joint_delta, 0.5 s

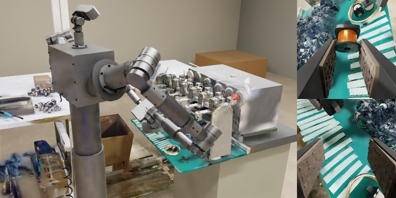R joints 128 -81 -144 -105 4 56 39, 391 -39 98, 65 47 -60, 70 -68 23, 46. L joints 64 84 -43 -94 -48 33 57, 425 42 104, 24 -77 -60, -84 14 -52, 24. Camera -563 -1214 843, 55 76 -34, 81 -59 0

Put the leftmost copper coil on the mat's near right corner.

R668627374503645287282500 L500500500500500500500476
